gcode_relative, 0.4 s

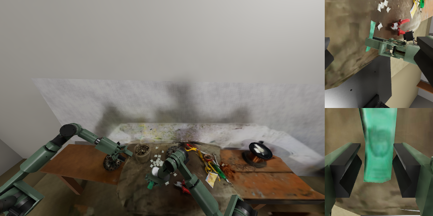R 404 61 60, 19 30 -94, -26 -90 -34, 31. L 477 205 207, -8 -76 -65, -8 -64 76, 73. Base. Camera 98 0 805, 85 -1 -53, 0 -100 1

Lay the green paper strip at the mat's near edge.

T1 G91 G1 X-2.1 Y6.0 Z-29.4 A0.2 B-0.3 C0.0 S29.2
T2 G91 G1 X0.0 Y0.0 Z0.0 A0.0 B0.0 C0.0 S75.4
